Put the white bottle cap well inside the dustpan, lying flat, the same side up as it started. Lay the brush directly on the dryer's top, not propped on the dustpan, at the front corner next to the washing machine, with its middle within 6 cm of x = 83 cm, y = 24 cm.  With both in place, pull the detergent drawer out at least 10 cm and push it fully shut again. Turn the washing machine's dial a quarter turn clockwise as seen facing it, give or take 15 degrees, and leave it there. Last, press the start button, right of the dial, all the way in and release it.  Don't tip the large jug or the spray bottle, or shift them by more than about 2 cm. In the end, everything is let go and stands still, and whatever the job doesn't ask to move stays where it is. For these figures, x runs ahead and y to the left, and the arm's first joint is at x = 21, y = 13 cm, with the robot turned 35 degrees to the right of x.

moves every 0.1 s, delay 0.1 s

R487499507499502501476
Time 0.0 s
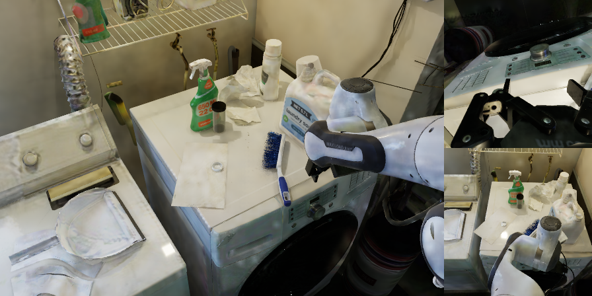C544 R581698422507599512403509477087e587591303

R474498514497505502476
R468497518497506502479
R462497522495507502464
R460498524494508503473
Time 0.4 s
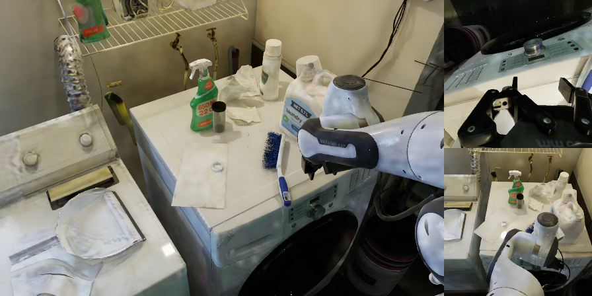C544 R573697425505599511402508481063e585591307

R464498522494507502476
R463499523494508502482
R464499522494508502491
R465500521494508503500
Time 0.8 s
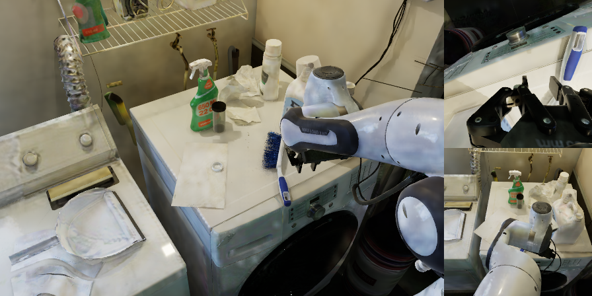C544 R563697431504600508401505487039e583592315

R475499516494506502500
R479500513495505502500
R481500511495505501500
R481499510495504501500
